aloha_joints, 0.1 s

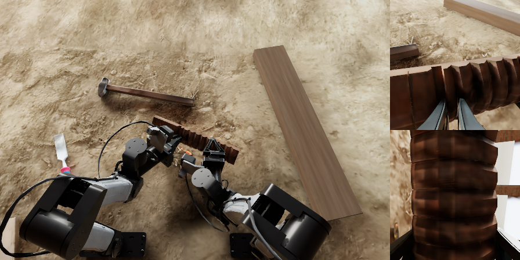R joints 49 93 15 50 45 -63, 295 -74 77, 94 0 -33, 33 -10 94, 72. L joints -21 93 19 52 21 -2, 326 41 87, 68 -65 -35, -63 -76 17, 13. Camera 27 -22 853, 40 0 -92, 1 -100 0
[-0.366, 1.628, 0.327, 0.908, 0.372, -0.030, 0.13, 0.848, 1.626, 0.256, 0.879, 0.792, -1.104, 0.73]

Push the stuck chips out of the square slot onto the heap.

[-0.365, 1.625, 0.332, 0.918, 0.350, -0.027, 0.13, 0.851, 1.623, 0.259, 0.873, 0.759, -1.120, 0.56]
